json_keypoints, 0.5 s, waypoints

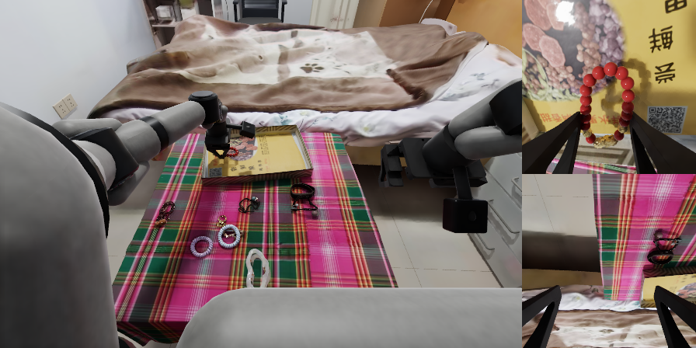R 348 -200 216, 32 -1 -95, 2 100 -1, 89. L 646 192 40, 16 0 -99, -99 -2 -16, 46. Base. Camera 64 62 528, 70 1 -72, 0 -100 -1
{"right": {"points": [309.5, -198.8, 329.6, 346.9, -254.9, 216.3, 348.7, -145.5, 215.5]}, "left": {"points": [626.2, 192.0, 157.9, 613.5, 191.3, 34.2, 678.3, 192.4, 44.9]}, "base": [0.0, 0.0, 0.000]}

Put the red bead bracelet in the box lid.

{"left": {"points": [626.7, 192.8, 146.3, 617.0, 192.2, 23.1, 675.8, 193.2, 32.8]}, "base": [-0.1, 0.0, 0.000]}
